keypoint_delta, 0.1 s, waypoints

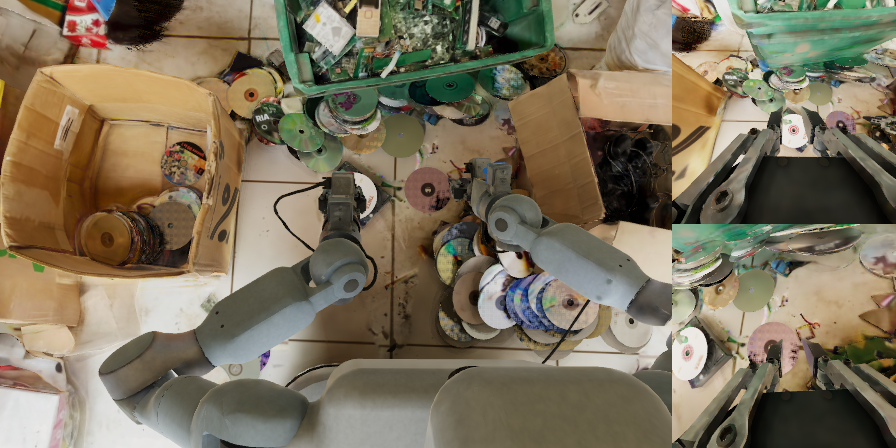R 281 1272 339, -18 85 49, 98 15 10, 28. L 9 1093 298, 3 70 71, 100 -3 -2, 25. Camera 1347, -1 98 18, 100 1 0

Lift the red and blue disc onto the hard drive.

R504508499505502500497500499 L531536512495505495504507493
